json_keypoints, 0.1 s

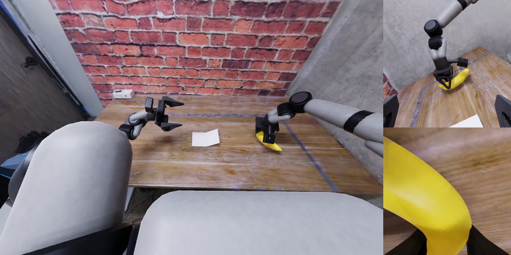R 519 -312 47, 19 -5 -98, 24 97 0, 35. L 456 109 228, -13 -98 12, -87 6 -48, 89. Base. Camera 66 58 550, 70 1 -72, 1 -100 0
{"right": {"points": [496.1, -305.9, 165.1, 512.7, -338.1, 47.4, 525.9, -285.2, 47.5]}, "left": {"points": [471.6, 227.3, 213.0, 408.4, 112.3, 201.6, 503.4, 106.2, 253.9]}, "base": [0.0, 0.0, 0.000]}

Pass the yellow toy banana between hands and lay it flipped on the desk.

{"right": {"points": [495.2, -305.7, 157.9, 515.9, -321.0, 40.2, 520.7, -301.6, 40.3]}, "left": {"points": [470.4, 226.0, 210.6, 405.8, 111.4, 199.1, 502.3, 104.6, 251.5]}, "base": [-0.1, 0.0, 0.000]}
